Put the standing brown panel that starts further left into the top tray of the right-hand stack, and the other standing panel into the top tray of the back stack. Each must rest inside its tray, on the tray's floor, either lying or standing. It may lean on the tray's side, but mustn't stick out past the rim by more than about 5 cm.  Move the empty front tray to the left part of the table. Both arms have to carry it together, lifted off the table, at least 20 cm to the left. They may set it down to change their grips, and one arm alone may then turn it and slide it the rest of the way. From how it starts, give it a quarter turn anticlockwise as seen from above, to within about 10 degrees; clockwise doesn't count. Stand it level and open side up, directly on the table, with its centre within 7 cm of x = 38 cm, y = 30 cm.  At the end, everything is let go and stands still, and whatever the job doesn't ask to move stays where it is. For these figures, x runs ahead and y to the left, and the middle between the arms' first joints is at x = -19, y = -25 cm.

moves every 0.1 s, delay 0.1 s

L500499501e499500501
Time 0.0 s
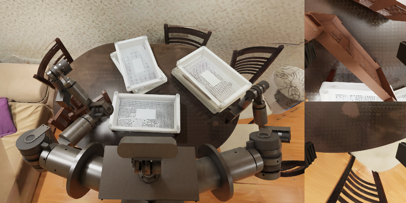C563 R631794361499600493579505561096e671774327 L363775387500600499501501600096e409758365

L498496506502501501500e498499502
L496493512504502501500e495497504
L495489517506503501500e493495506
L493484521508504502500e490494508
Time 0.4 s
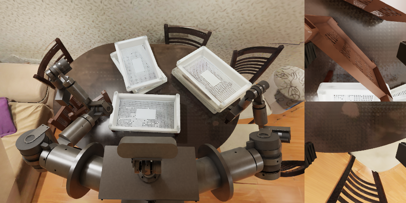C563 R631794361499600493579505561096e671774327 L363773391500600503504497600096e408757366

L492480525509505503500e488493509
L492477529510506503500e486491511
L492472531512507503500e484490512
L492467533513508504500e481488513
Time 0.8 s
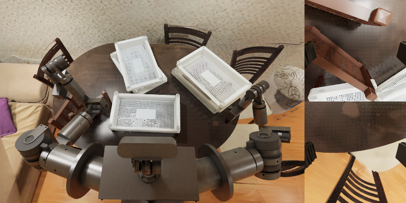C563 R631794361499600493579505561096e671774327 L360764403497598518513482598096e402754371

L493464534512509505500e480487513
L494461533512509505500e479485513
L496459532512510506500e477485513
L498456531512511507500e475484513
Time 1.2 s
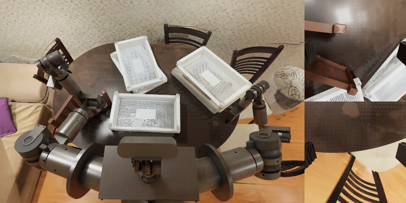C563 R631794361499600493579505561096e671774327 L358745420495592540531463588096e392747377

L500454529511512507500e474482512
L502455526510512507500e473481512
L505457522509512507500e473481510
L507459519508513508500e472480509
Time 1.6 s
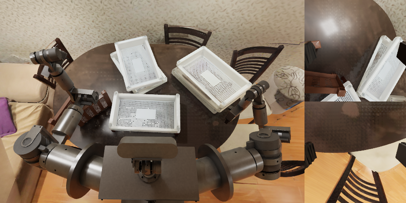C563 R631794361499600493579505561096e671774327 L359728430495584553548455575096e382740382

L508463516506513509500e471480507
L509468512504513509500e471480506
L510472508502513509500e471479505
L509477505500511508500e471479503
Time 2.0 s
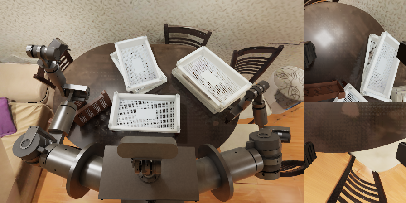C563 R631794361499600493579505561096e671774327 L365711437498579561571458557096e369730385

L509482502499511508500e471480502
L508488499497511508500e472481500
L507494497495510508500e472482499
L505499495494508507500e473483497
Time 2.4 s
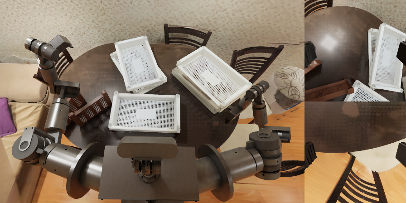C563 R631794361499600493579505561096e671774327 L369706437499581559583468546096e358723386

L503503493493508506500e474484496
L501506491492507506500e475485495
L500508489491506505500e477486495
L498510488490505504500e478487494
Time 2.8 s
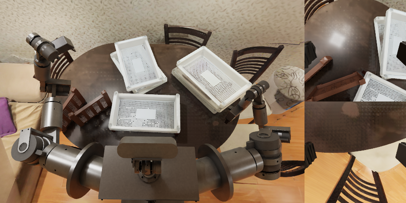C563 R631794361499600493579505561096e671774327 L371708433497587549590481538096e347716385

L497511487491504504500e480489494
L496512486490503503500e481490494
L495512486490502502500e483491494
L495511486491502502500e484492494
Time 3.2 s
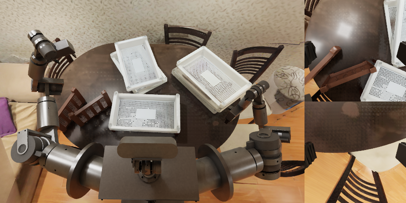C563 R631794361499600493579505561096e671774327 L370713427495593536594492534096e339711382

L495510486492502502500e486493494
L495509488493501501500e488495495
L496508490494501501500e490496495
L496506492495501501500e492496496
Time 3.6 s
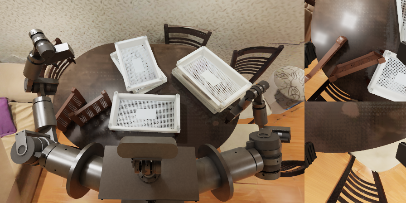C563 R631794361499600493579505561096e671774327 L368718421494597524595499532096e333708380

L497504494496500500500e495497497
L498502497e497499499
Le499500500
hold
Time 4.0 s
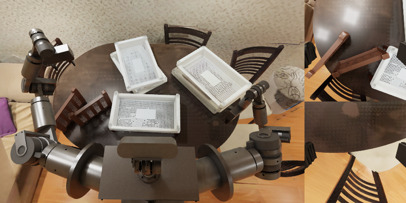C563 R631794361499600493579505561096e671774327 L367719419494598520595500532096e331707379

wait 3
L502503500499502501500e500500500
L506513499498508503500e497502498
L511525498497517506500e493505496
L514538495495524508500e491507494
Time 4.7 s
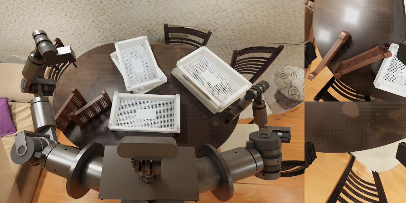C563 R631794361499600493579505561096e671774327 L369723419492598519597503522096e330708379

L516550490492528509500e489509493
L516561482489532509500e488509492
L513567473486534508500e487510491
L510570465484533506500e488510491
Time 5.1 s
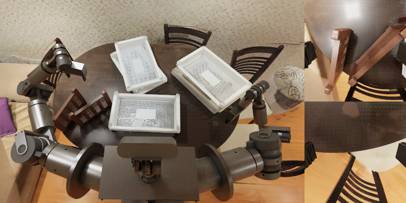C563 R631794361499600493579505561096e671774327 L377746413487599511595516475096e325711376

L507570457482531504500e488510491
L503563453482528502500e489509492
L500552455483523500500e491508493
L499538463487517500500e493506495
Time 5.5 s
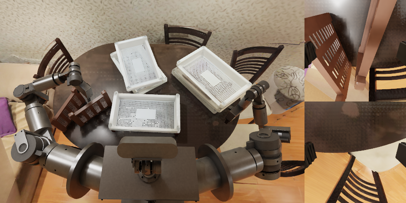C563 R631794361499600493579505561096e671774327 L379777392482598490570505429096e320715372

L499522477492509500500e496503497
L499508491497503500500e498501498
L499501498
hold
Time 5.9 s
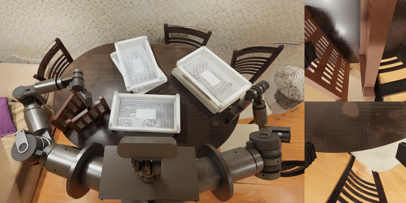C563 R631794361499600493579505561096e671774327 L379783386481597485564500423096e319716371

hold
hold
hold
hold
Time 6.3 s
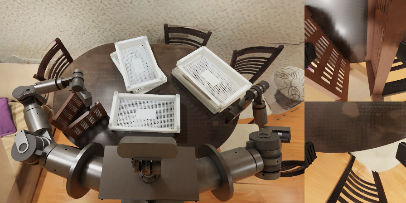C563 R631794361499600493579505561096e671774327 L379783386481597485564500423096e319716371

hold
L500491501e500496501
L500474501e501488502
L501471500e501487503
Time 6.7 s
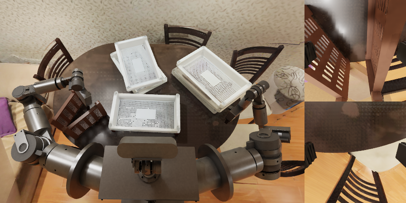C563 R631794361499600493579505561096e671774327 L379778386481597484564500423096e319715372

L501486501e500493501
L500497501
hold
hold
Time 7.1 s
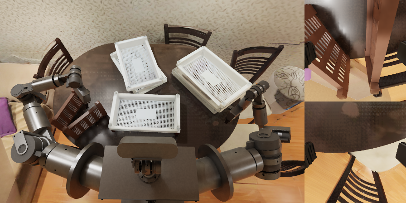C563 R631794361499600493579505561096e671774327 L379774386481597485564500423096e320712372

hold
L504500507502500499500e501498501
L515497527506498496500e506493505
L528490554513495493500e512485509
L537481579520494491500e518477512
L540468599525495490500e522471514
